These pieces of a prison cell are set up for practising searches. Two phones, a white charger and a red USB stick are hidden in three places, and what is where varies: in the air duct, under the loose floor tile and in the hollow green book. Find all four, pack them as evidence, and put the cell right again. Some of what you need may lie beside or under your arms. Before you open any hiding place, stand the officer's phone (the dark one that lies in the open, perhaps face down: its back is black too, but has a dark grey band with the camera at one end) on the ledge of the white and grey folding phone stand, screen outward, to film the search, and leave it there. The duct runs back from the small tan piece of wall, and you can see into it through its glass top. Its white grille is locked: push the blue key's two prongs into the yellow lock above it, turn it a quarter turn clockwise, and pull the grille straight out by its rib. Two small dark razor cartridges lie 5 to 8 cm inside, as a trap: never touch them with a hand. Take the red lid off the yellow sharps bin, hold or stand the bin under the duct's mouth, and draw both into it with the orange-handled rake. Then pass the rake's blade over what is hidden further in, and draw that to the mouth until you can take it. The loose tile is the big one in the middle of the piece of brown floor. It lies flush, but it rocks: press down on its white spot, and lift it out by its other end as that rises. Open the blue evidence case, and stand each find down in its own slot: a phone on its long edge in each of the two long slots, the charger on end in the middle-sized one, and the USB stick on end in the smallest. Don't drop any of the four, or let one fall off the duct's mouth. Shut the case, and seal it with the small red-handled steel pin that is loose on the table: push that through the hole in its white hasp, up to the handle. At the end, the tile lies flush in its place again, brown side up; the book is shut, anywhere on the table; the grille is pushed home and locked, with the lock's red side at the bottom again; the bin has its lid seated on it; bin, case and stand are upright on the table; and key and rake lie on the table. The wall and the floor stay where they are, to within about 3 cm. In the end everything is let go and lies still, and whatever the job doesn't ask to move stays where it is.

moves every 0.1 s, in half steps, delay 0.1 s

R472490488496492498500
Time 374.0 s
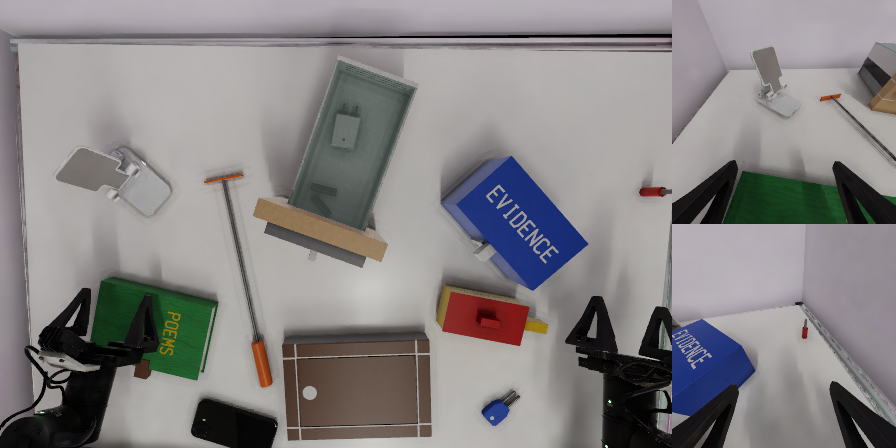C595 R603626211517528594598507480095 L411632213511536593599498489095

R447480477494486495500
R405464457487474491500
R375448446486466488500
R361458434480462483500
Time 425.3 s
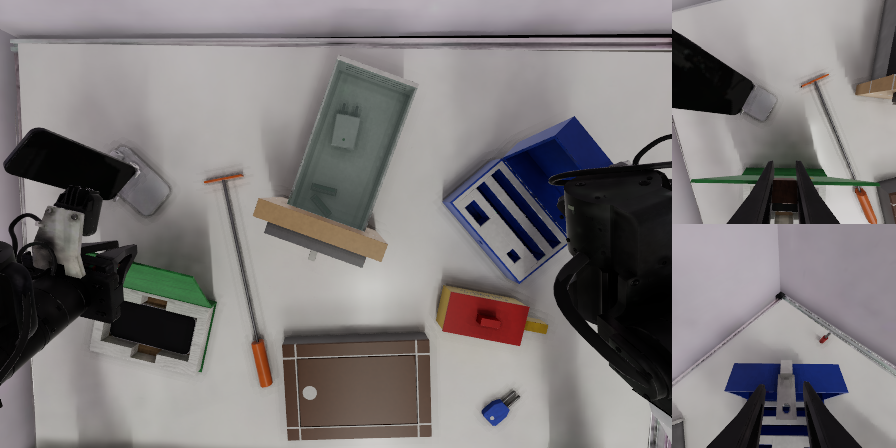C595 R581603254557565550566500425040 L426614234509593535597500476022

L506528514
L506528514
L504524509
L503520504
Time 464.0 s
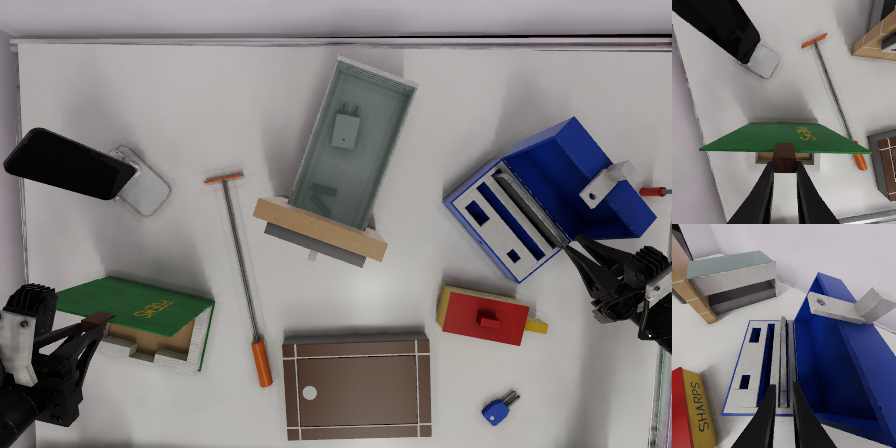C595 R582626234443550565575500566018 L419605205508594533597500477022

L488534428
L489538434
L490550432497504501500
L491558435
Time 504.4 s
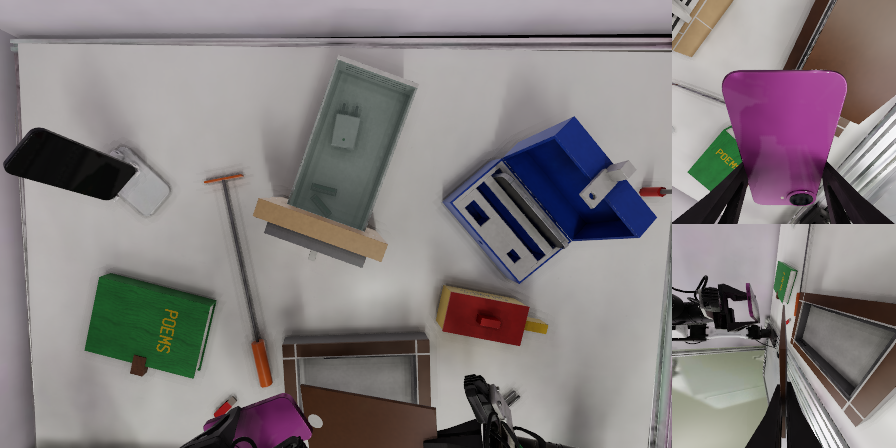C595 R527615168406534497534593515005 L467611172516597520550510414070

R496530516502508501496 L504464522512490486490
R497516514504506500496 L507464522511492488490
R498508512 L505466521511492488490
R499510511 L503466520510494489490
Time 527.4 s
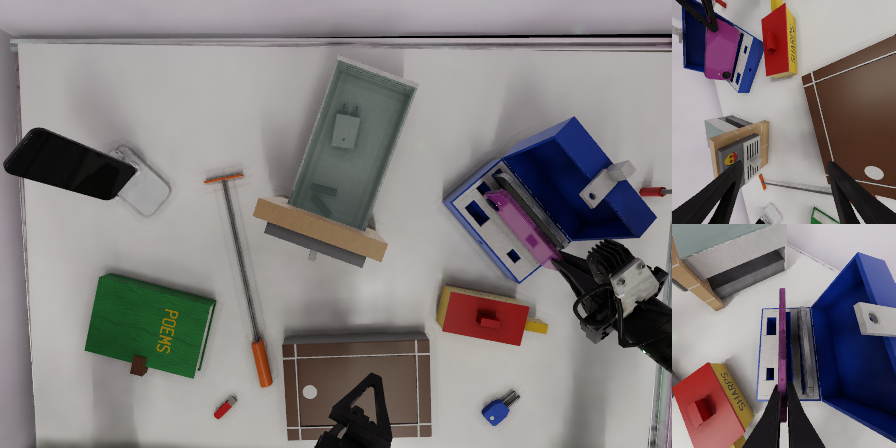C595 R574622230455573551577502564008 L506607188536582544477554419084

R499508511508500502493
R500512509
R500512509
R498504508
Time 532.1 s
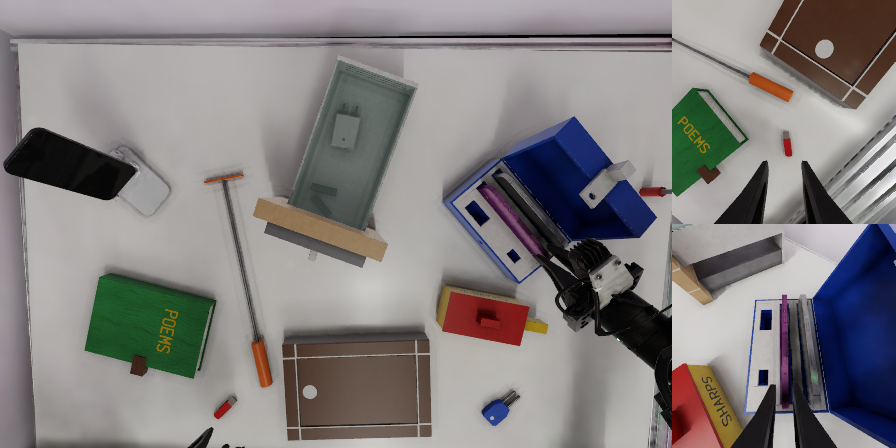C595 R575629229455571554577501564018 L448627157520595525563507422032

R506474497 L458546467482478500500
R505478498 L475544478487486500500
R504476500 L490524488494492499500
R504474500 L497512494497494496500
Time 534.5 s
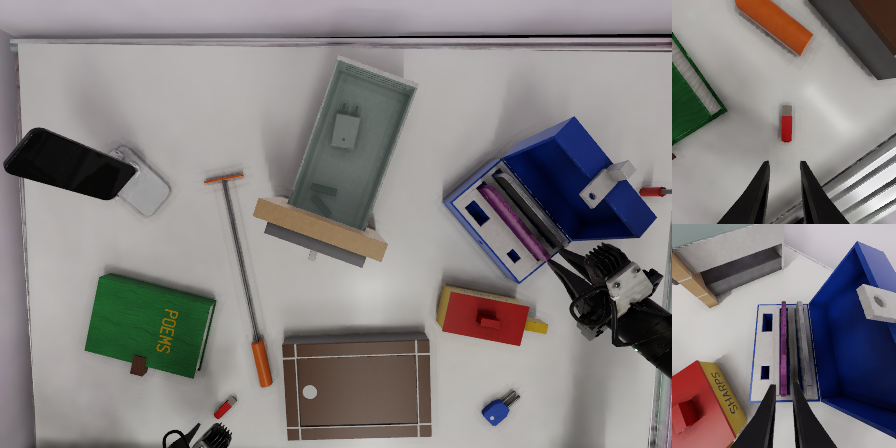C595 R576625229455571554577500564018 L440640151515597517570501429030

L519526516504504493500
L516528513503504495500
L512526511504504497500
L515524510504506497500
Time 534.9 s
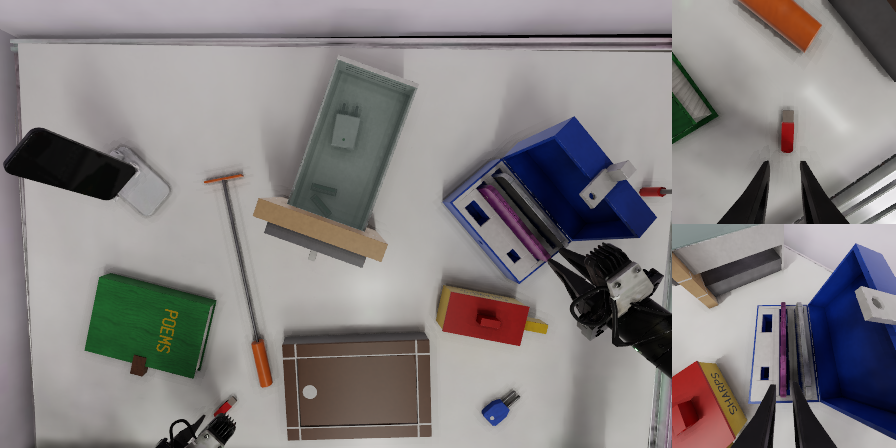C595 R576625229455571554577500564018 L441644152516597517571500429030

L515522510505506496500
R501504498 L513522509504506497500
R501504498 L511520508504506497500
L511514508504506497500
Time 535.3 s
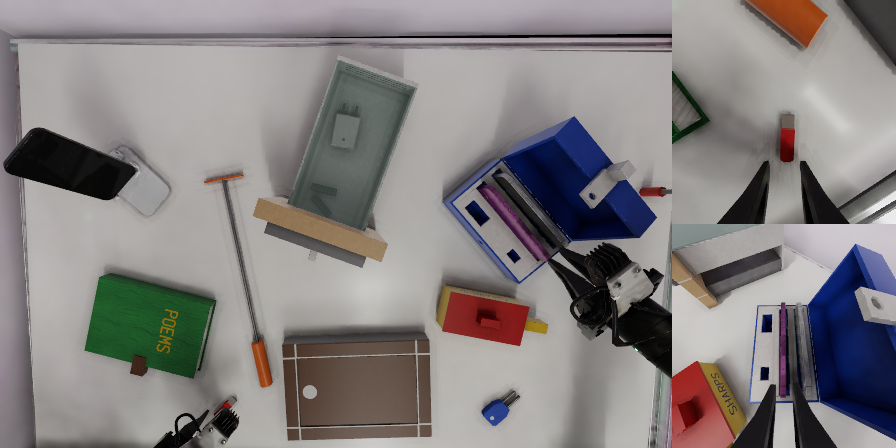C595 R576625229455571554577500564018 L442647153517597517571500429030

R499504497 L511510508504506497500
R499504497 L510506507504506497500
R501504498 L508506506504506497500
L507506504
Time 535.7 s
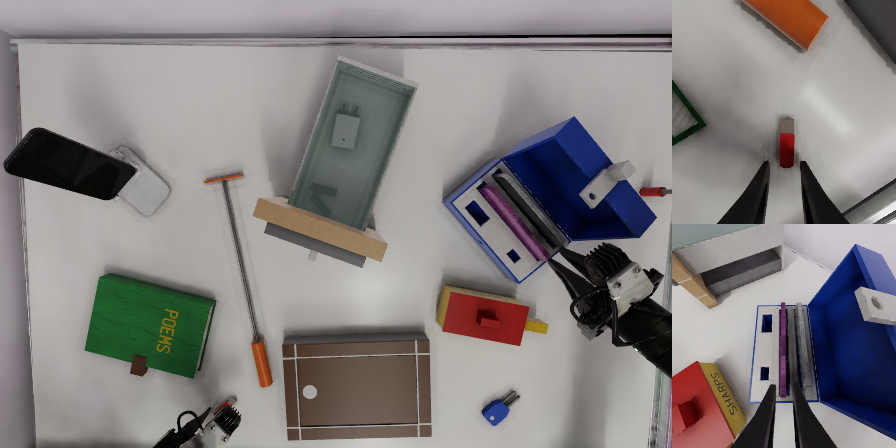C595 R576625229455571554577500564018 L442647153518597518570500429030

L507506504
L507504504
L505502503
hold
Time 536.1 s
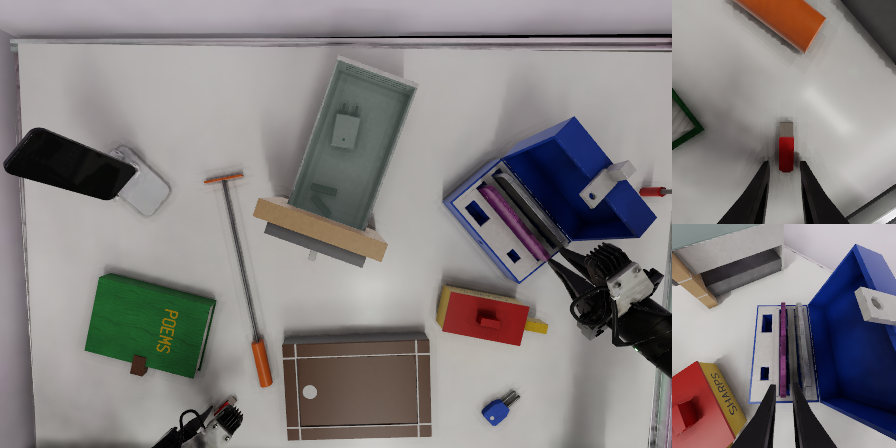C595 R576625229455571554577500564018 L443648154518597518569501428030

hold
hold
hold
hold
L498500499499498502476
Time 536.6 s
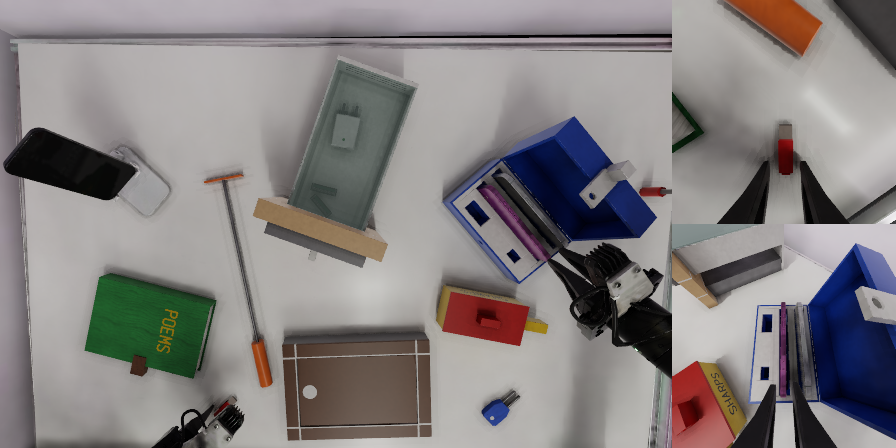C595 R576625229455571554577500564018 L443648154519596519569501427030

L498500499499498502476
L500500500499498502485
L498500499499498502493
L497500501499498502493
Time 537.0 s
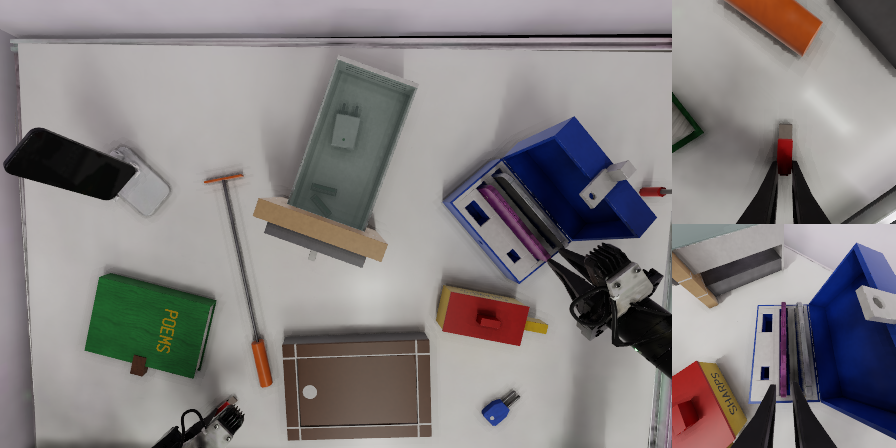C595 R576625229455571554577500564018 L443648154519596519569501427014

L499500502499498502493
hold
hold
hold
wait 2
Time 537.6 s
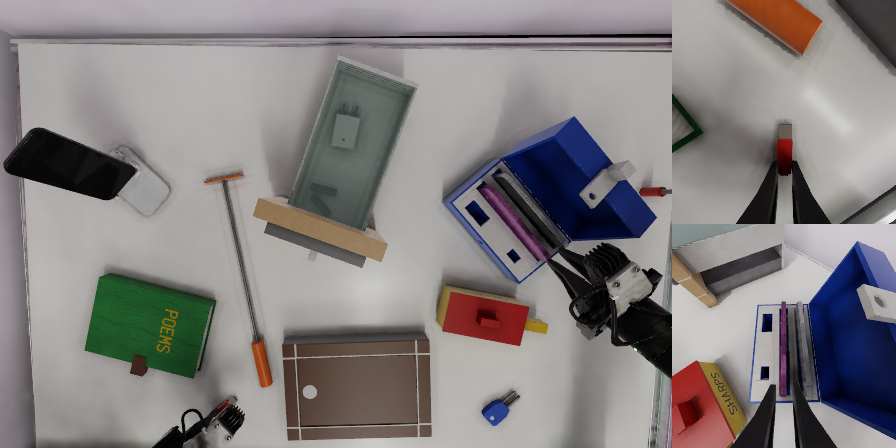C595 R576625229455571554577500564018 L443648154518597518569501427014

hold
hold
R480480487488498505500 L500472500
R459462474477496509500 L500444500
R424434451460494515500 L509412505502500496490
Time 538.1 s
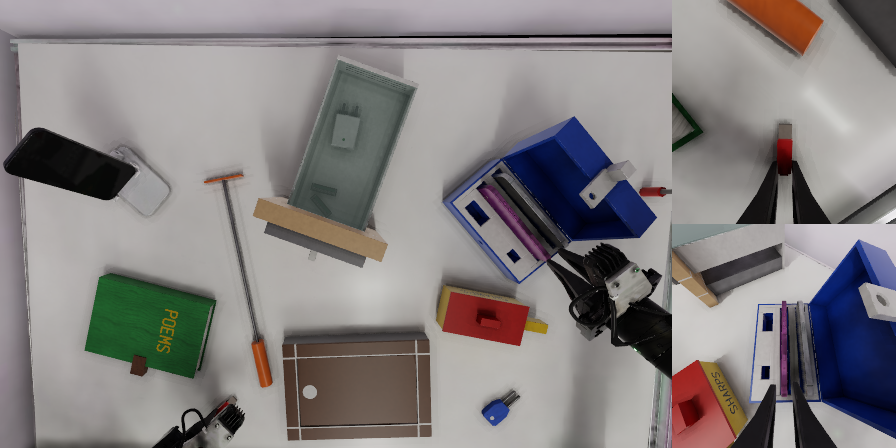C595 R575626228454573551577503564018 L443647153516597516569501428014

R395406438449492521500 L520388513506502492490
R372404417438490524506 L558402539515504481490
R370416399426490525506 L590428560519506476490
R377440389417492525507 L620452576525508470490
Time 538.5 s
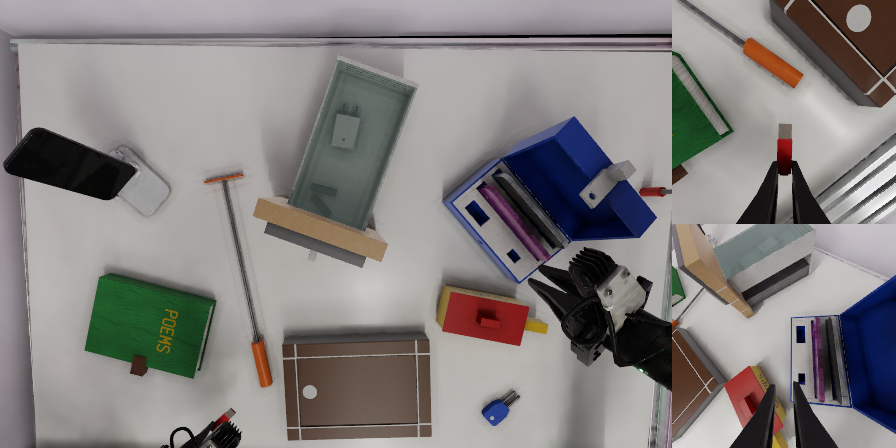C595 R558610222444575534571523567023 L449632159523595522569500428014

R382458385411494524500 L645456589530510464490
R386470382410494521500 L668444597537512454490
R386468385415494521500 L682430601544512446490
R394470395424494521500 L685422599545512444490
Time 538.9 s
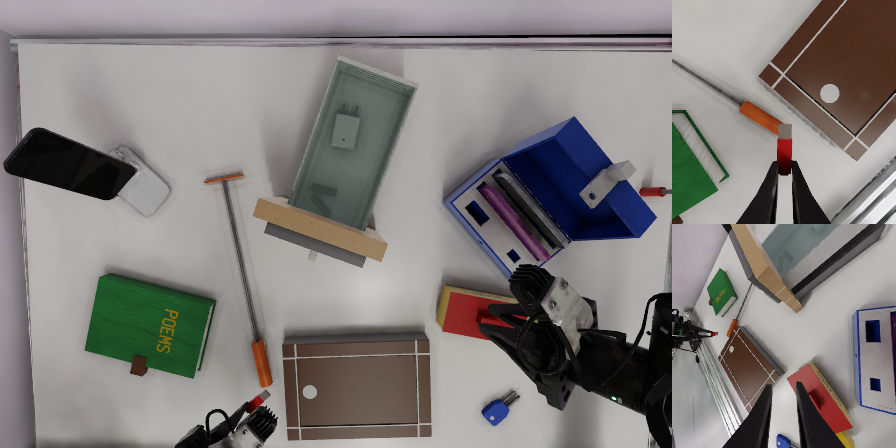C595 R540606210435576503564553556025 L467632170534590529567499425014

R405474405431494520500 L683418595546512443490
R421484423444496516505 L669416586545510444490
R431492437455498513505 L658414578544510446490
R444496455471500508500 L637416562539508451490
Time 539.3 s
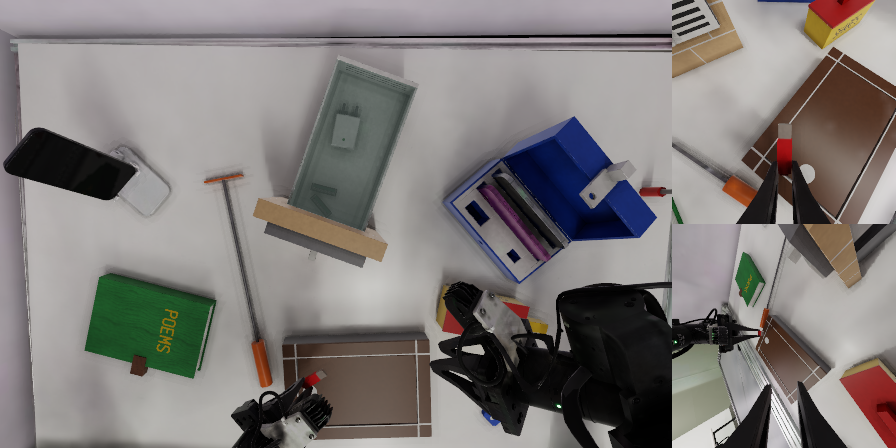C595 R527607199429568481557571541030 L489628181551577538563497422013

R456498468481500506500 L621418554536508456490
R471496478489500503500 L596422541531506462490
R482498486494500503500 L579426534528506467490
R489498490495500502500 L555432524523504474490
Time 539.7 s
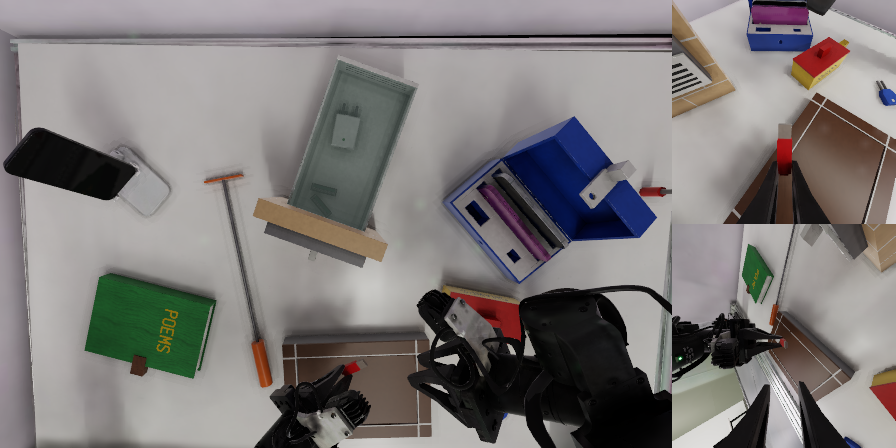C595 R523607197428566478556574537030 L502625186561566543561496421013

R492498489 L541438517520504479490
R492496489 L532444512518502482490
R492496489 L528448510517502484490
R492496489 L527450509516502486490
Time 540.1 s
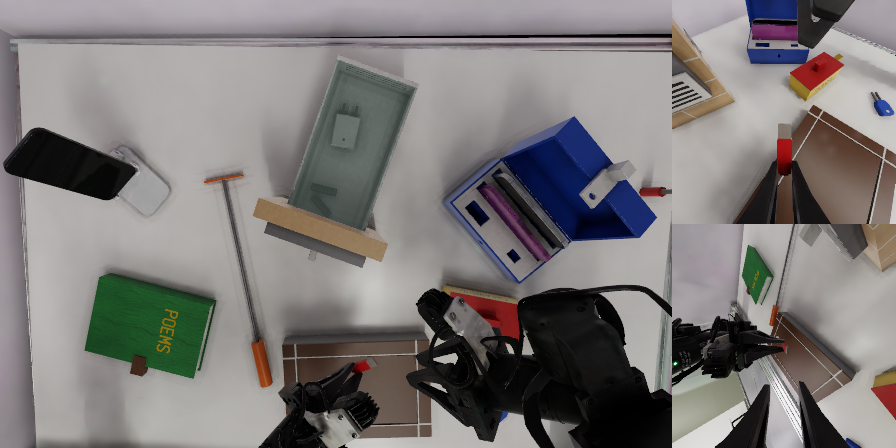C595 R523607197428566478556574536030 L504624187564563545561495421013

R494496490 L525452508514502487490
R497498494 L521456507513502489490
L515464506512502490490
L507476504507502495490
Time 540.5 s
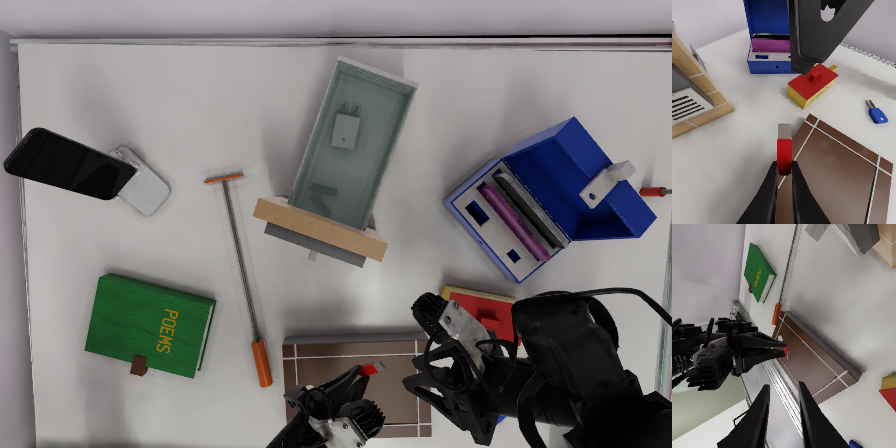C595 R522606196428565476556575536030 L507620188567558547560496420013

L501484503
L497490501
L498492499
L498492499
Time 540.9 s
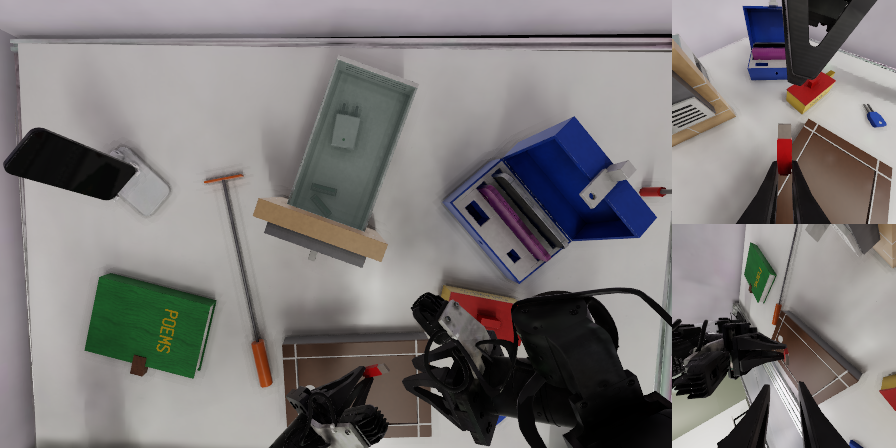C595 R522606196428565476555575536030 L507619188567557548559497420014

L497492501
L498492499
L498492499
L498494499
hold
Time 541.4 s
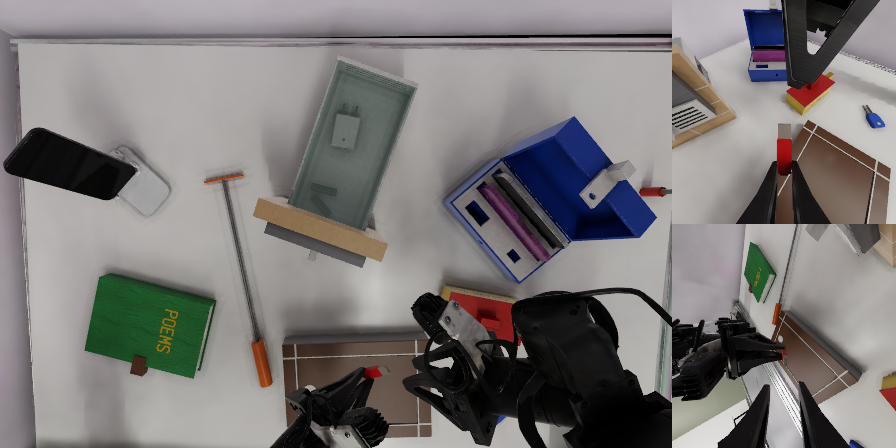C595 R522606195428565476556575536030 L507617188568555548559497420014

L498504499
L496508498
L496508498
L497506501
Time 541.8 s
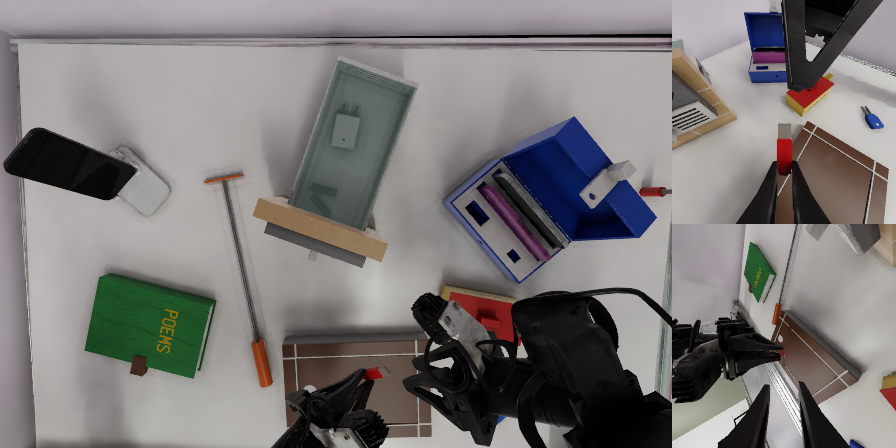C595 R522606195428565476556575535030 L507617188568556548559497420014

L497506501
L499504502
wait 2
R484512496
R467526490499500502500
R455538483
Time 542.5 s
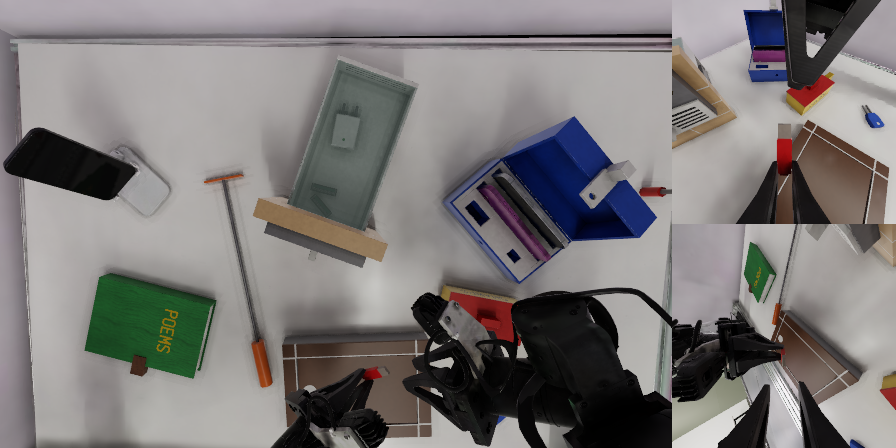C595 R521607195428565476556575535030 L507618188567556548559497420014

R447546481
R454538489499500502500
R462530499
R477520506
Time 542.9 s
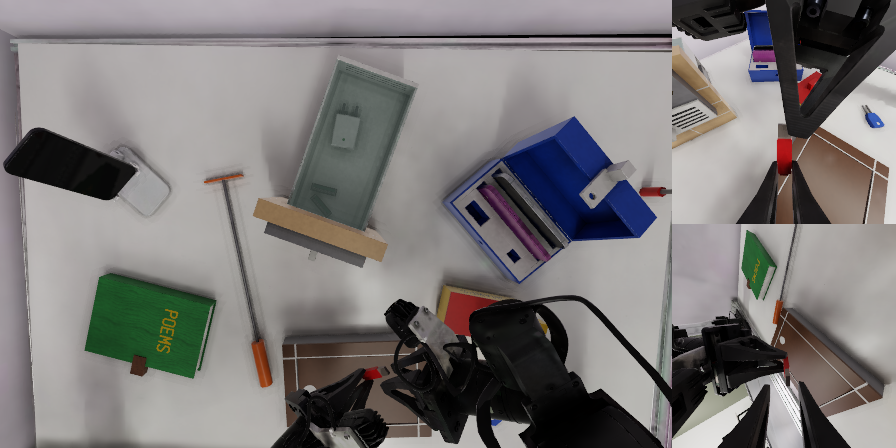C595 R514612192428564473555576533030 L507618188567556548559497420014

R486514506
R489510503
R492510503
R493510501
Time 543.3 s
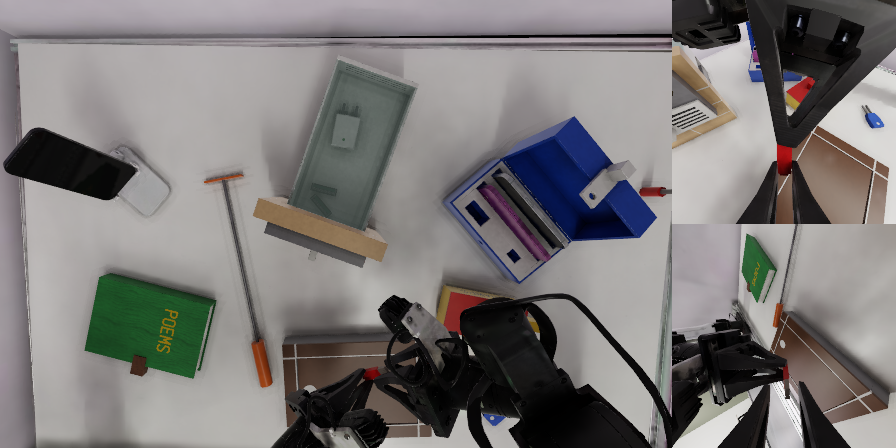C595 R513613192427564474555576533030 L507617188567556548559497420014

R494510499
R496510500
R496508498
R499504502
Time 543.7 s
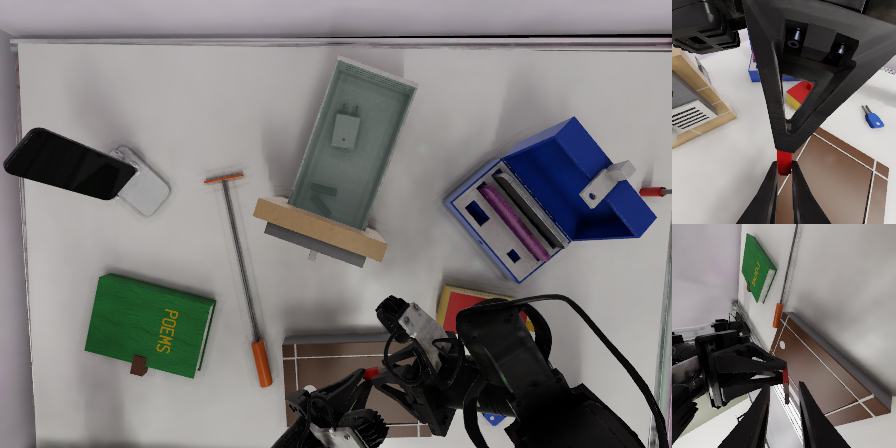C595 R513614192427563474555577534030 L507617188567556548559497420014

hold
hold
hold
hold
R502500501501500498470
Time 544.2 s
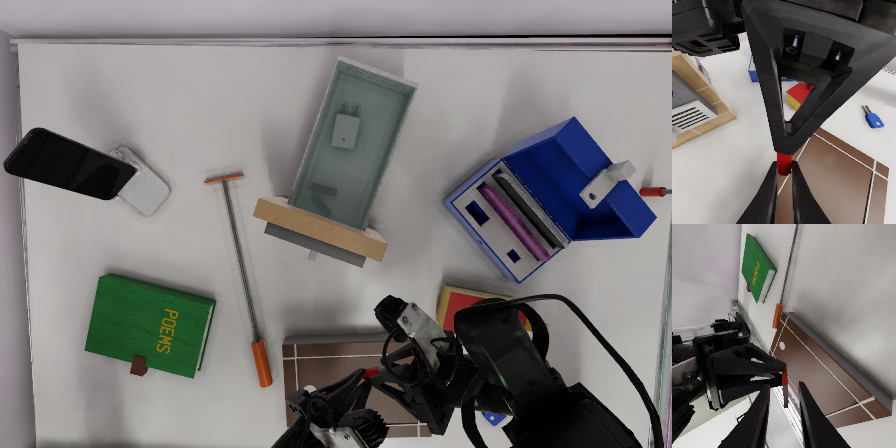C595 R512614192427563474555577534030 L507617188567556548559497420014

R502500501501500498470
R502498501501500498483
R500496500500500500494
R500498500500500500494
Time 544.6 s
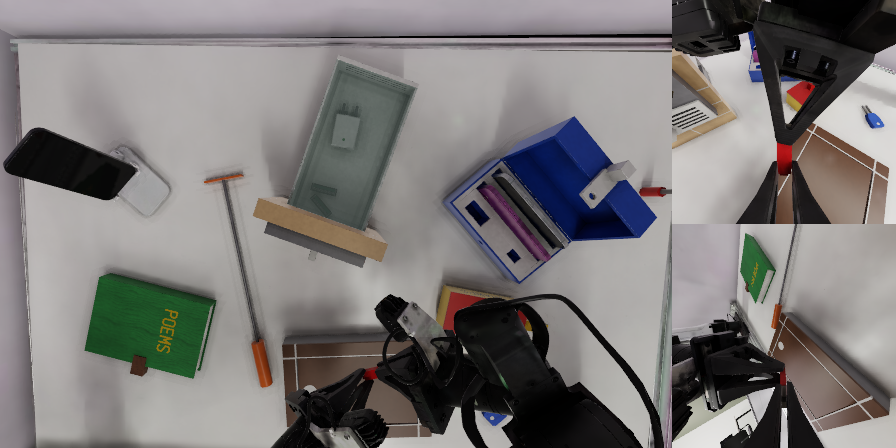C595 R513615192428564475555576534007 L507617188568556548559497420013

R500496500500500500494
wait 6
L500502500500500500517
L500502500500500500517
L500502500500500500515
hold
hold
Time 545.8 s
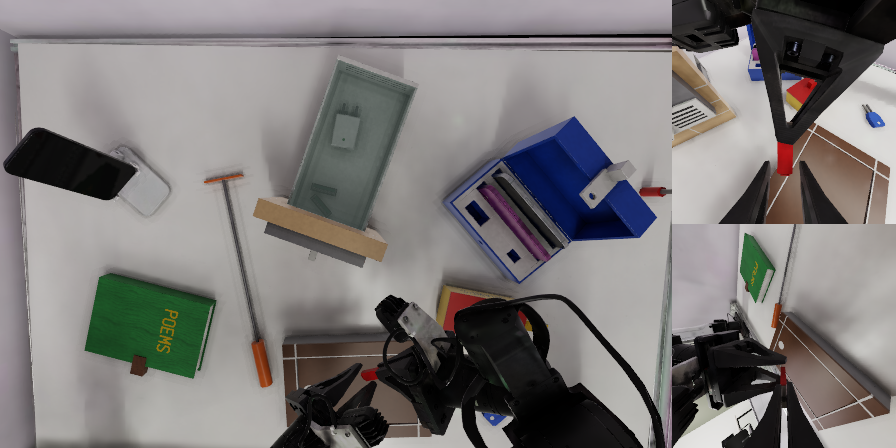C595 R513614192428564475556576533006 L507618188567557548559497420029

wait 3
L486486488
L473474479
R527490514506498497495 L460466473
R553480528509498491495 L451458468
R596472550519496481495 L455462470
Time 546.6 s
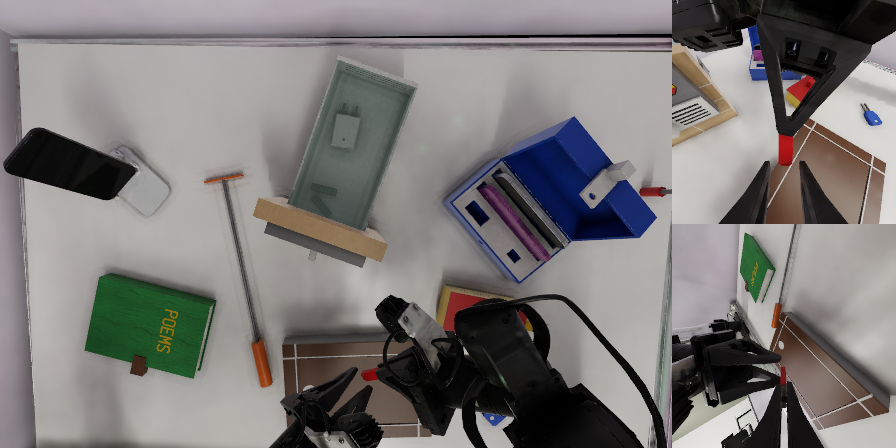C595 R513613192428565475556575535006 L504615186568555548559497420029

R632474567524496472495 L460476473
R656494577530496459495 L469498477497500505500
R664518574531492449495 L475512483496500507500
R656544565533488441495 L481514485496500507500
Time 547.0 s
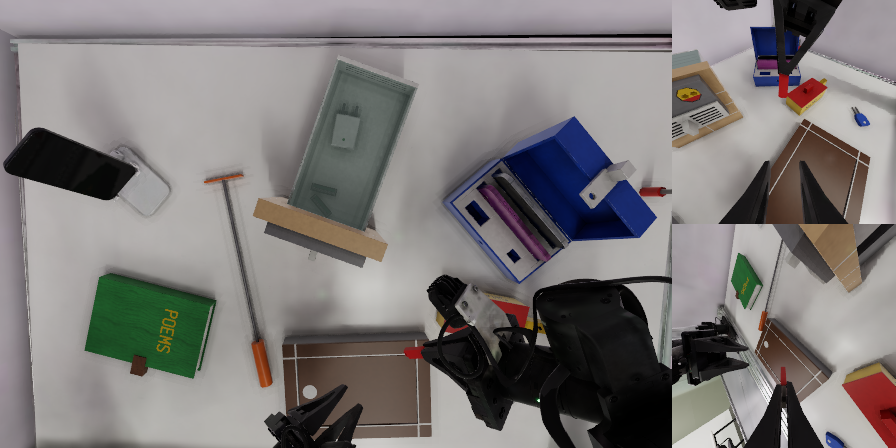C595 R532606207436576489565560546006 L502610185569554549559497420029

R648556566535486437495 L482510486497500505500
R640560564535486437495 L482510486
R635556570539488439495 L484508487
R627548573538490443495 L486506488
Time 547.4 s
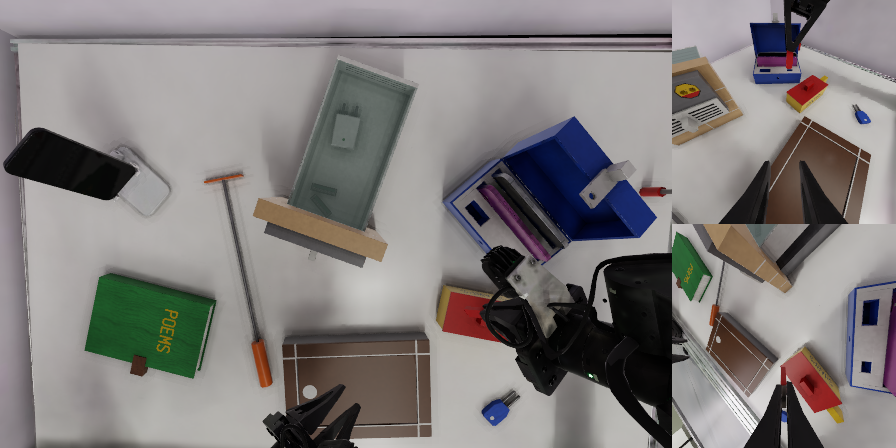C595 R550612216460592501575532557006 L500612184568555548559497420029

R618542573537492447495 L492498494
R597548560530492459495 L497496496
R580554546524494467495
R556554531514496478495 L501504498
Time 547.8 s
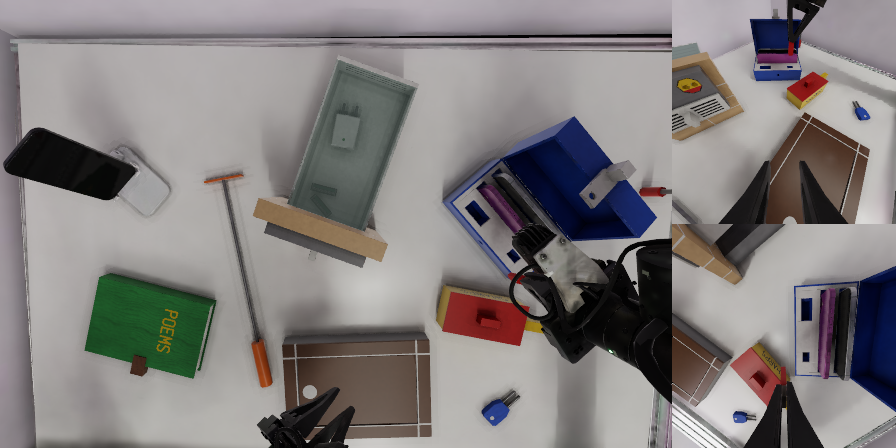C595 R563617224479597513577508563006 L499611183568556548559497420029

R536544521512498486495 L501504498
R522524518509498491495
R519520512505500494495
R518510509
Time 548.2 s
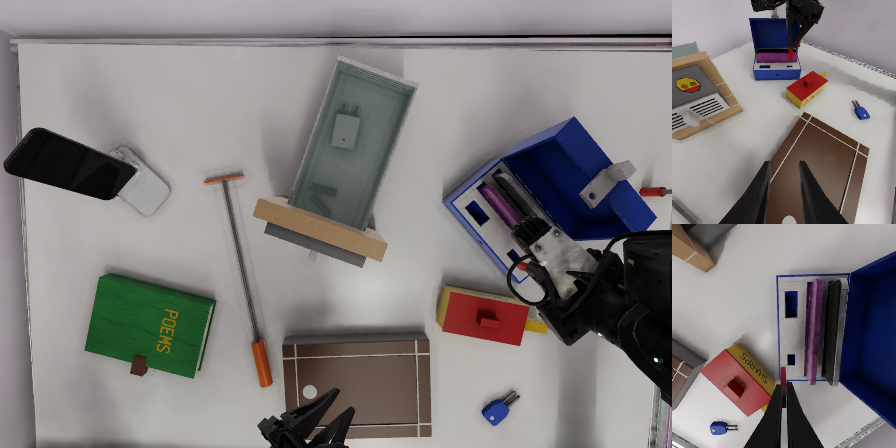C595 R566622226483597516577503564006 L499611183568556548559497419029

R515510506
R516510504
R516510504
R515510501
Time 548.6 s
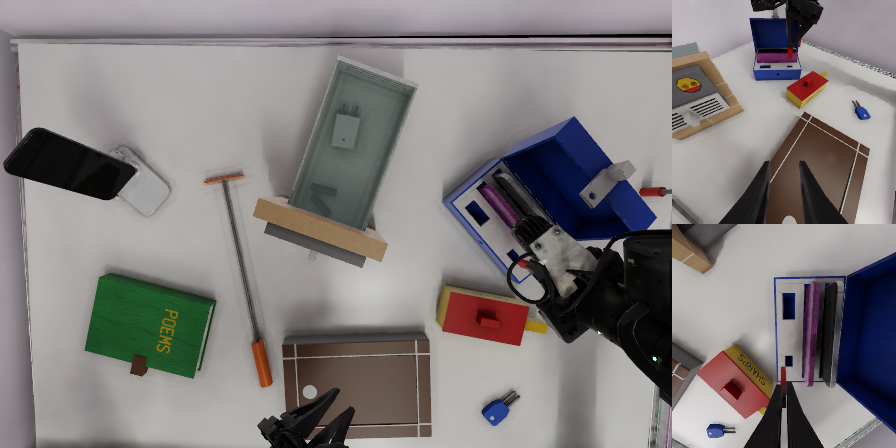C595 R566622226484597517576501564006 L499611183568556548559497420029

R512506502
R507502499
hold
hold
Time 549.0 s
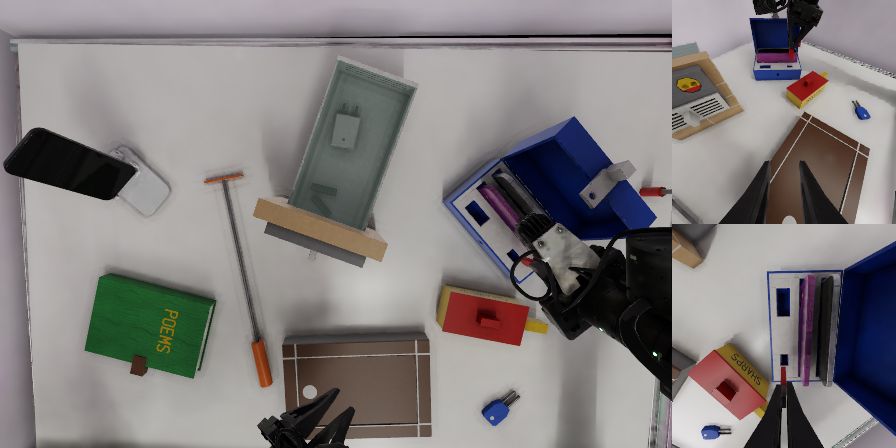C595 R568623227485597518577500564006 L499611183568556548559497420029

hold
R498496499
R498496499
R498496499
hold
R498496499
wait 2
R498508499
R498516499
R499520502502500501495
R498518504
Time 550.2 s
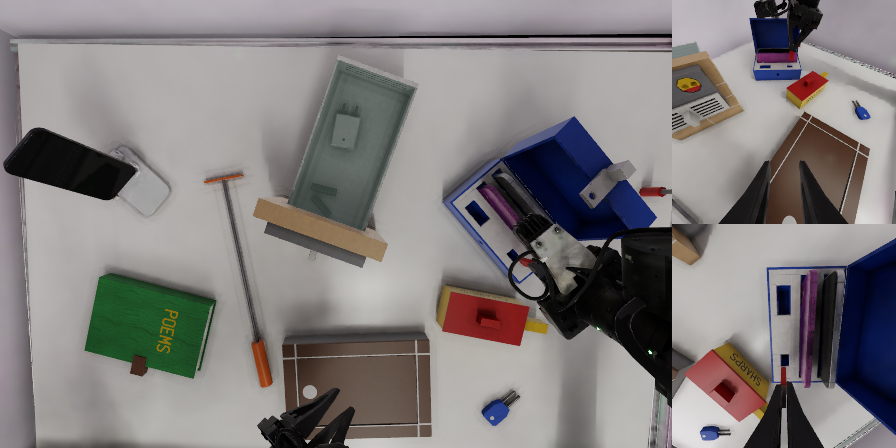C595 R568625226485598516577501564006 L499611183568556548559497420029

R498516508505500503495
R498516508505500503495
R498514508505500503495
R498508508505500503495
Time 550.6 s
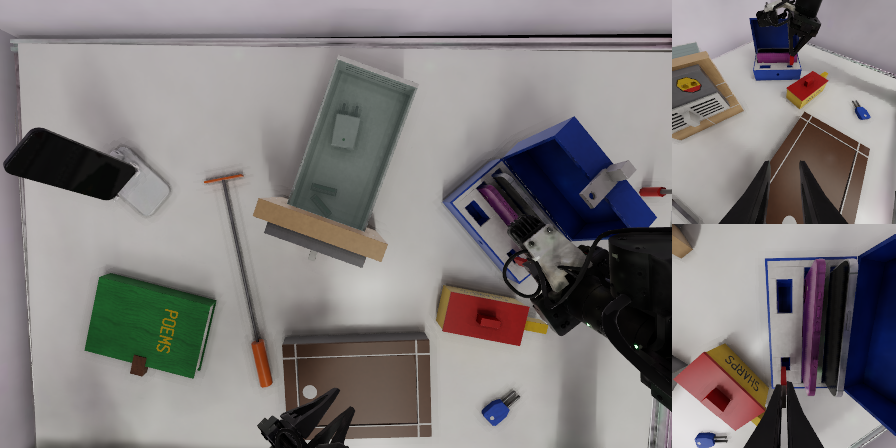C595 R568629226485597517577501564006 L499611183568556548559497420029

R497502510505500503495
R498498508
R497496505
R498496504
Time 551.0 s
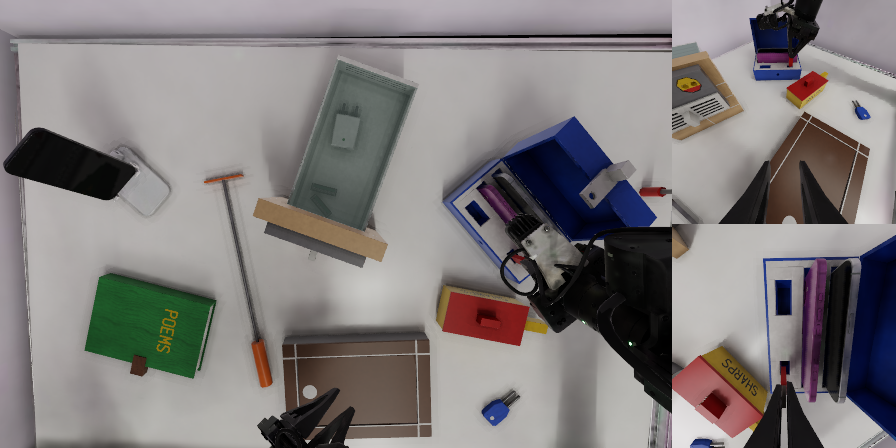C595 R568630226485597518577500564006 L499611183568556548559497420029

R499496502
R498494504
R499494502
R499494502
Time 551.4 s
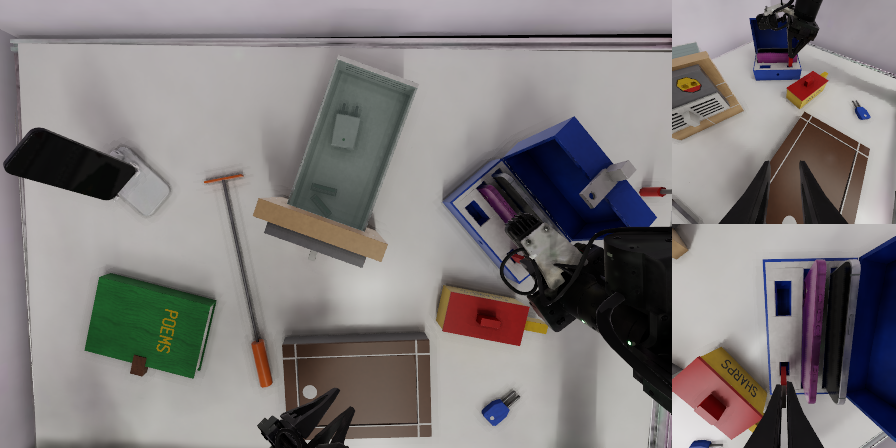C595 R568630227485597519577500564007 L499612183568556548559497420029

R499494502
R499494502
R500494500
R500496500
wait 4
